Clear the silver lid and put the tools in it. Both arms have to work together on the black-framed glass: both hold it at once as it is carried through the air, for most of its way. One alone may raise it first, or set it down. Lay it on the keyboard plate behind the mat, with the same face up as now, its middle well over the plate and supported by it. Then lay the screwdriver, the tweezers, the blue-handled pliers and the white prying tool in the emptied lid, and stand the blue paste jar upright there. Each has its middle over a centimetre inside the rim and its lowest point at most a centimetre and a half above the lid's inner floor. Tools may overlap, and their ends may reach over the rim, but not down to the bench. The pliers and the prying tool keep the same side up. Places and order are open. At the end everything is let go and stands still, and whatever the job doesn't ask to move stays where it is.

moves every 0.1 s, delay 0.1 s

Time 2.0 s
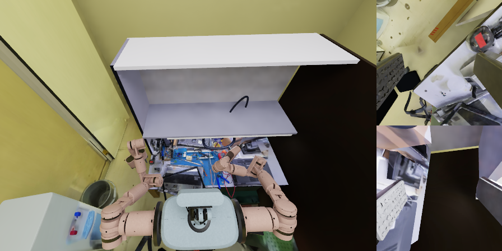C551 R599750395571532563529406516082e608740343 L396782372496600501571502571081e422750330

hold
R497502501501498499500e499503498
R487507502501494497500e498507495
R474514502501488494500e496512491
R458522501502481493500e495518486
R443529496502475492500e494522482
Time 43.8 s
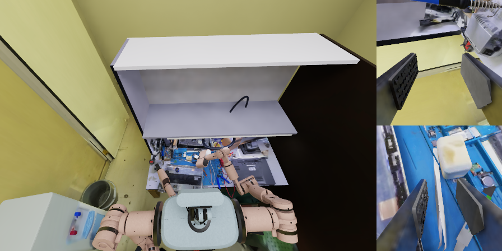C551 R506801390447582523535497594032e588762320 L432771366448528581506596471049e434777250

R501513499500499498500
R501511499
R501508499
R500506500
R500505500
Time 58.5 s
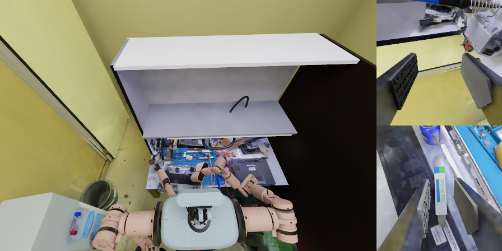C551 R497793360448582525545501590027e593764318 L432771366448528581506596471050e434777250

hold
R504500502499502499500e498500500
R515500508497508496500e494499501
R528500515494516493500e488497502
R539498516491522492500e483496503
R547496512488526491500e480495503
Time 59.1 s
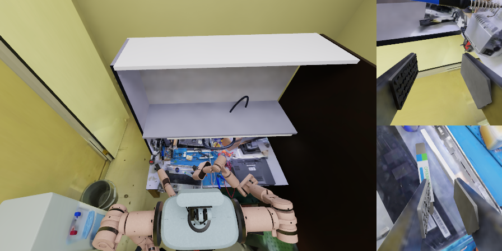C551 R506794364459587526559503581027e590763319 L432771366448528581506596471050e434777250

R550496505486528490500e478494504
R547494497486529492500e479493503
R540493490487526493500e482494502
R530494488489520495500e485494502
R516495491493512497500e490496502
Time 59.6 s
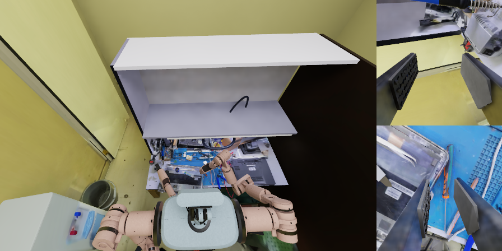C551 R530792364486598517591506541027e580761320 L432771366448528581506596471050e434777250

R506497496497505499500e496498501
hold
hold
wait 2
R500506500
R500512499
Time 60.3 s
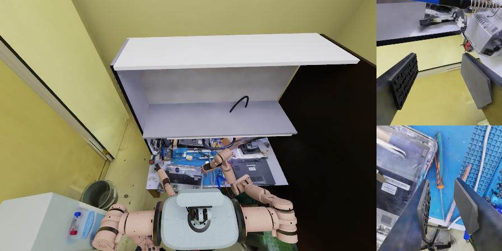C551 R533791363489598514594506534027e579760320 L432771366448528581506596471050e434777250

R501515498
R501515498e517504501
R501514498e519502504
R502514499
R502514499
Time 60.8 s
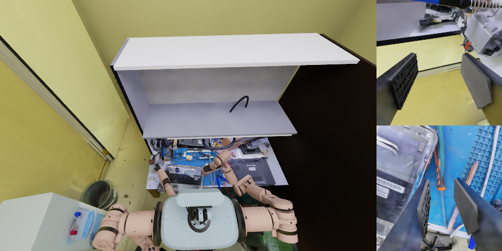C551 R533798362489598514594506533027e584762319 L432771366448528581506596471050e434777250

R501515498
R501515498e512503499
R501514498e513502501
R502512499
R501512500
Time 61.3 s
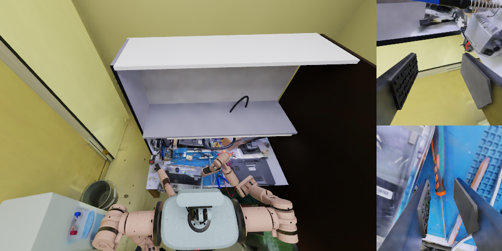C551 R533805362489598514594506533027e588764317 L432771366448528581506596471050e434777250

R501509500
R501505499
R500504499e507498504
R500504500e508498505
R501502501500499499495
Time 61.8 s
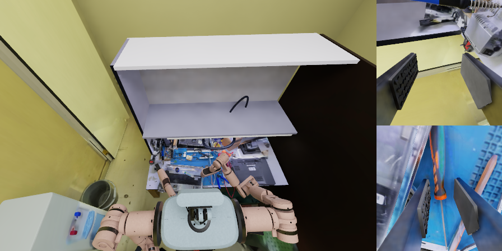C551 R533808361489598514594506533027e590765317 L432771366448528581506596471050e434777250

R500501500500500500495
R502502499500499499491
R501499499500500500491
R500500499500500500491
R500500500500500500493
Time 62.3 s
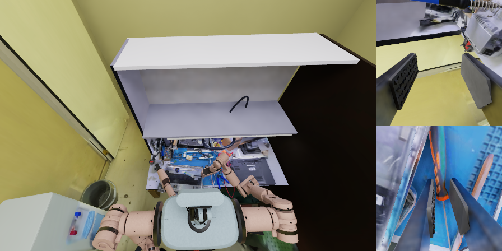C551 R533808362489598514594505533015e591764318 L432771366448528581506596471050e434777250

R500500500500500500494
R501501500500500500495
R500500500500500500495
R502499501500507500505
R504499502500513500500
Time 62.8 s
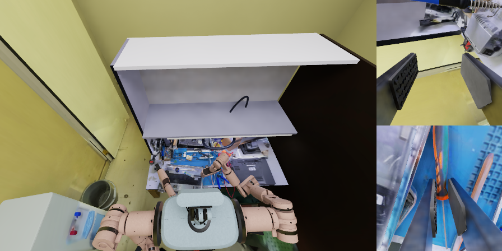C551 R533808362489598514595506531013e591764318 L432771366448528581506596471050e434777250

R502494502500508500500
R500488501
R499485501e502492513
R499485501e503491514
R499485501
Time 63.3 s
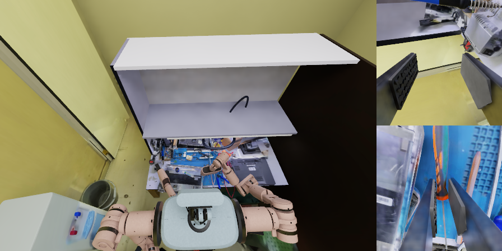C551 R534804362490598515597506522013e589763319 L432771366448528581506596471050e434777250

R500486502
R500489501
R500494501
Re503497505
Re503497504
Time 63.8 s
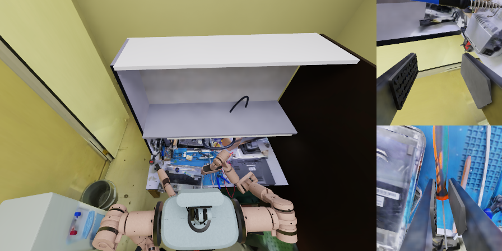C551 R534799362491598515597506522013e589761323 L432771366448528581506596471050e434777250

hold
hold
hold
R478498489500491501500e490497501
R435494464501473502500e470491502
R409489443502460503500e456485502
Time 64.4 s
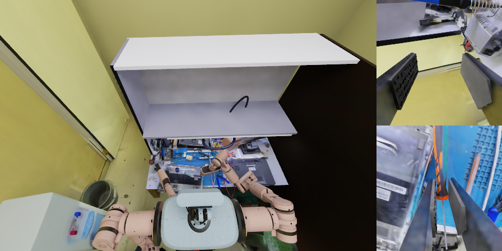C551 R528798358489598514594506533013e587759324 L432771366448528581506596471050e434777250

R427489449502466502500e463486501
R468494475502485501500e482492501
R492497494501497500500
hold
hold
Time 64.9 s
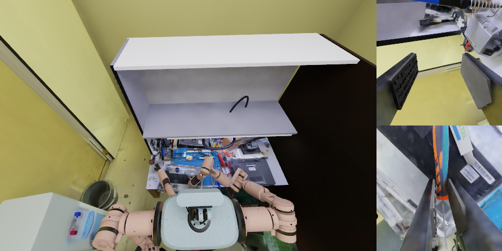C551 R504795342481598511576507565013e575755323 L432771366448528581506596471050e434777250

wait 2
R500506500
R499512500
R499514500
R499513499e508500504
R499511499e509498506
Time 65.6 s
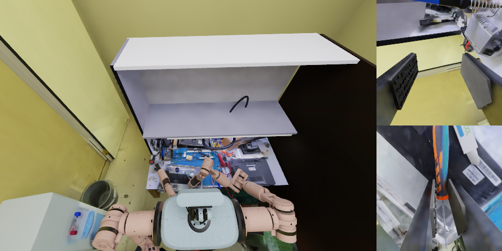C551 R504799341482598511576507564013e576756323 L432771366448528581506596471050e434777250

R500507501
R500504501
R500503500
R500503500
R500502500500500500518e505497506
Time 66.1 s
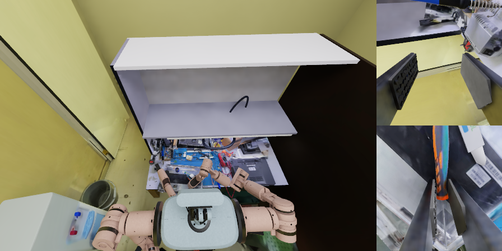C551 R504802342482598511576507565013e578756324 L432771366448528581506596471050e434777250

R500501500500500500518e504496506
R501500501500500500507
hold
hold
hold
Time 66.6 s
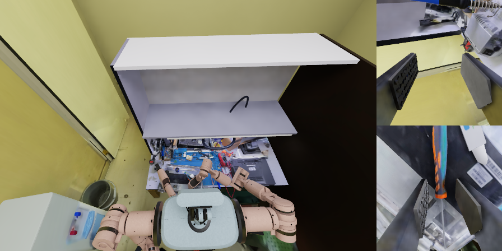C551 R504803342482598511576507564030e579755325 L432771366448528581506596471050e434777250

R500494500
R500488500
R500485500
R499485500
R499485500e500488513
R500487500e502487514
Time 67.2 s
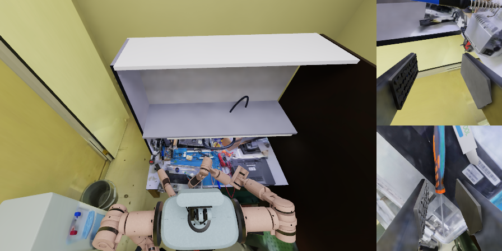C551 R504798342482598511576507564030e578753327 L432771366448528581506596471050e434777250

R501493502
R500498501
hold
hold
R512504500497503499500e508502501
R543511500490513497500e527508501
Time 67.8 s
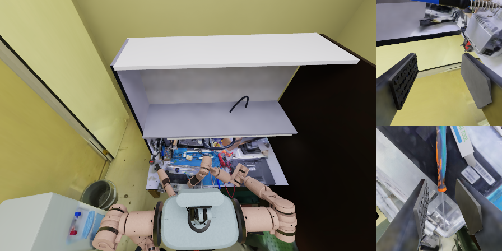C551 R503794342481598511576507564030e578750330 L432771366448528581506596471050e434777250

R578516499483524494500e550514500
R601516496480530492500e565515497
R605511493482530490500e569511494
R594505491486525491500e562506492
R562501494492516494500e542502493
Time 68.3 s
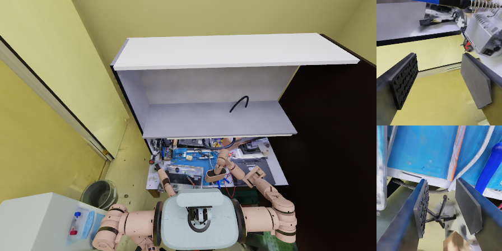C551 R542800341493599489596510525030e603755330 L432771366448528581506596471050e434777250

R527501498497507497500e518500497
R505501500
hold
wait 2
R498505499500499500500
R497511498
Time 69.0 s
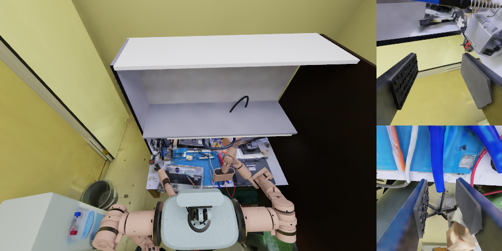C551 R558800340497598482599505511030e614756329 L432771366448528581506596471050e434777250

R497513498500498500500
R499513499e509498500
R500513499e510497501
R502508500
R501504500
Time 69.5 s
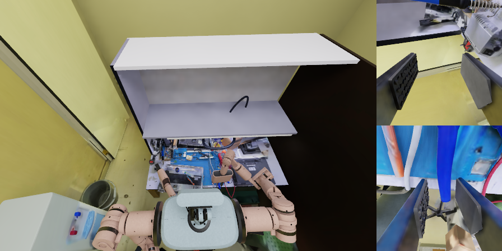C551 R557806339497598482599505513030e615756328 L432771366448528581506596471050e434777250

R500504500
R500504500
R500504500
R501502500500500500495e506496503
R501500500500500500495e505496503
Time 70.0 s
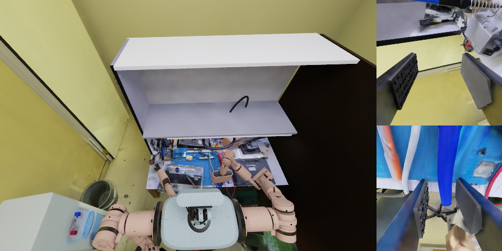C551 R556808339497598482599505513030e616757328 L432771366448528581506596471050e434777250

R501500500500500500489
R500501500500500500489
R499501500500500500489
R499501500500500500490
R499501499500500500491
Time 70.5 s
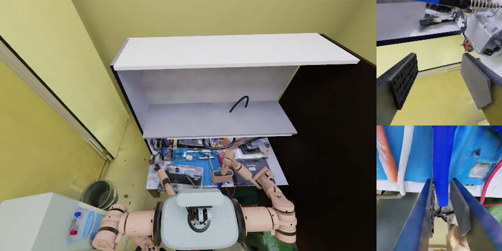C551 R557808339497598483599505512018e617755329 L432771366448528581506596471050e434777250

R500500499500499500495
R500500499500499501495
R501494501500500501495
R502489502500501500505
R502487503
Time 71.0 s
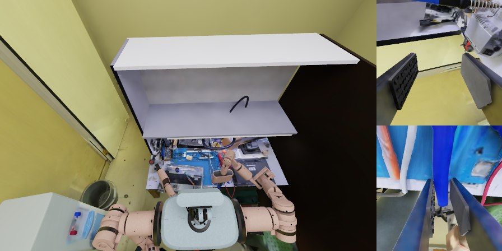C551 R557807339497598482599506512017e618755329 L432771366448528581506596471050e434777250

R502486503
R503486503e504489510
R503486503e506488511
R503487504
R502492503
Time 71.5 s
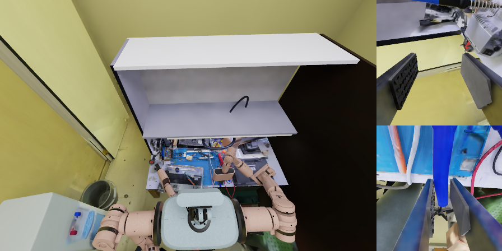C551 R558800341496598482599506512017e618751333 L432771366448528581506596471050e434777250

R501498501
hold
hold
R496500501499499500500e497499502
R484499504499494502500e487497506
R469498507499487503500e474493511
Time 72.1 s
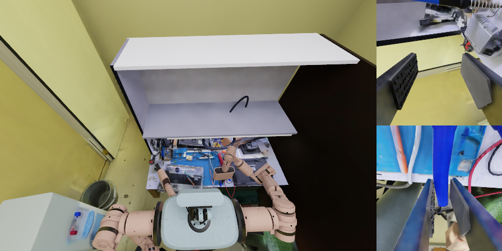C551 R557799341497598482599506514017e616749335 L432771366448528581506596471050e434777250

R457498508499481503500e462489516
R449497509499477503500e454484518
R445496508499475503500e449479517
R445495507500473502500e447476514
R450496506502473501500e448473511
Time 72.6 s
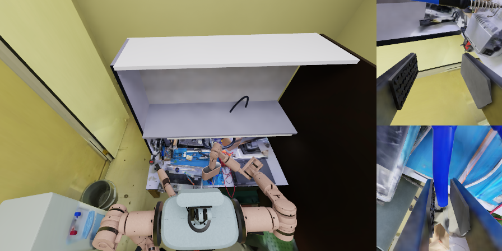C551 R537798344499598478588511547017e598743341 L432771366448528581506596471050e434777250

R457496505503476499500e452473507
R465496505503479498500e458475504
R475496504502484499500e468481501
R485497502501491499500e481488500
R494499501501497499500e492495500
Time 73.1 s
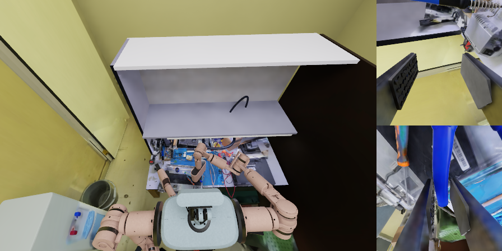C551 R516796346508598483560509580017e575731343 L432771366448528581506596471050e434777250

hold
hold
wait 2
R495504499
R491508499
R490509499
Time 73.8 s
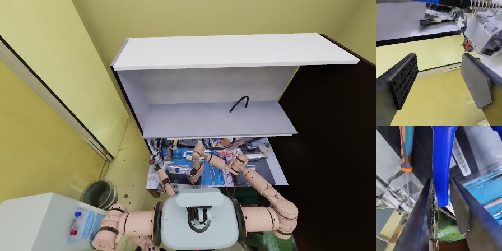C551 R514797347509598484559507581017e573730343 L432771366448528581506596471050e434777250

R492508499
R493507499
R496505499
R499504500
R500503500
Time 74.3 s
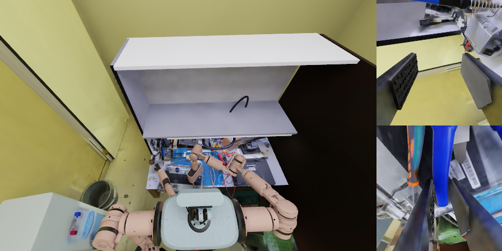C551 R511801346509598484559508581017e570730341 L432771366448528581506596471050e434777250

R500503500
R500502500500500500514
R500501500500500500513
R500500500500500500505
hold
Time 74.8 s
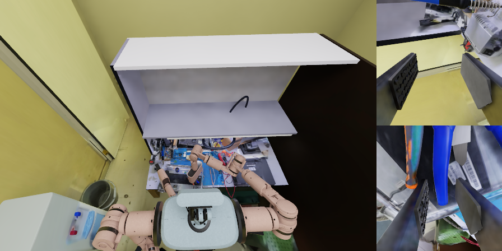C551 R511802346509598484559508581030e570730341 L432771366448528581506596471050e434777250

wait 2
R500494500
R500488500
R500486500
R500490500
R500490500500500500540e502491505
R500487500500500500540e502489506
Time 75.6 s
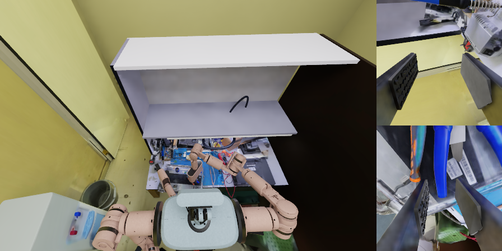C551 R511797346509598484559508581043e569729342 L432771366448528581506596471050e434777250

R500490501500500500515
R500496501
hold
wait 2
R524499496497498494500e506497504
R577491489491496479500e518487512
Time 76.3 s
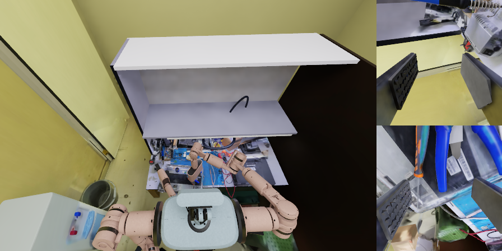C551 R512794346510598483558508581070e570725344 L432771366448528581506596471050e434777250

R613477487486496468500e525479517
R592473493488498473500e521481514
R541485499495500488500e509490506
R508496501
hold
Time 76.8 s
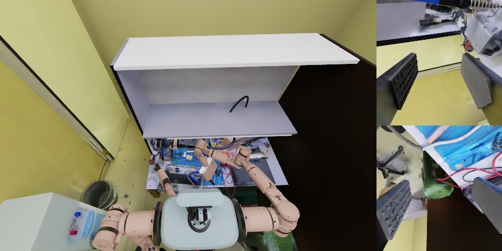C551 R549785343546584470556499583070e578719350 L432771366448528581506596471050e434777250

hold
hold
hold
hold
hold
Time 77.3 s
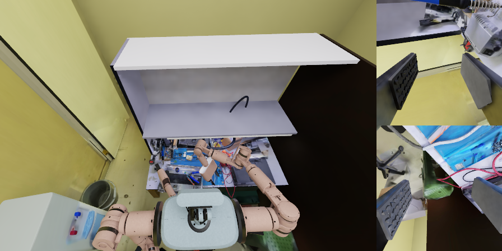C551 R549785343546584470556499583070e578719350 L432771366448528581506596471050e434777250

hold
hold
hold
hold
hold
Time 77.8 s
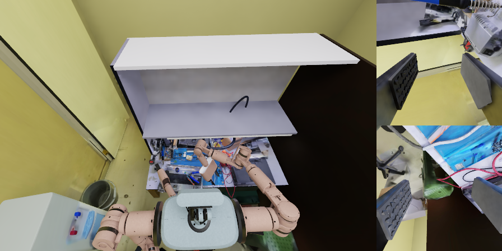C551 R549785343546584470556499583070e578719350 L432771366448528581506596471050e434777250

hold
hold
hold
hold
hold
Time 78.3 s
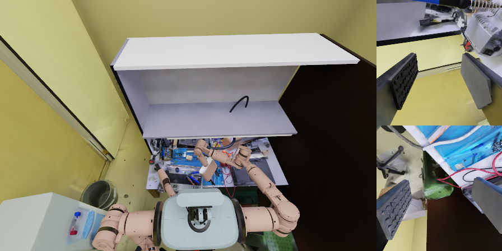C551 R549785343546584470556499583070e578719350 L432771366448528581506596471050e434777250

done
